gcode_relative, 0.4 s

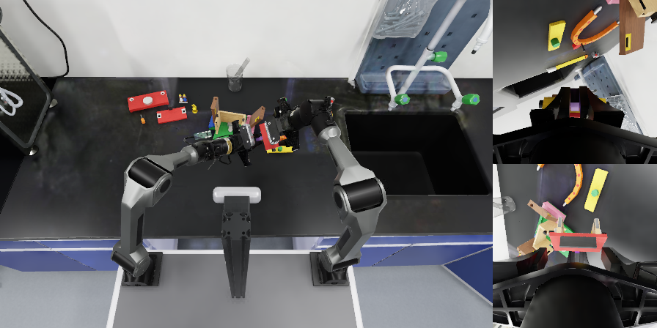R 397 -140 232, 38 31 -87, -84 -27 -46, 76. L 419 -72 138, 47 -77 -43, 86 28 42, 11. Camera -199 -12 1038, 50 -2 -87, -1 -100 2

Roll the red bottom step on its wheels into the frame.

T1 G91 G1 X-10.1 Y-5.8 Z42.0 A1.0 B-3.7 C-0.2 S76.4
T2 G91 G1 X4.1 Y2.2 Z3.8 A-0.1 B0.0 C1.7 S0.0
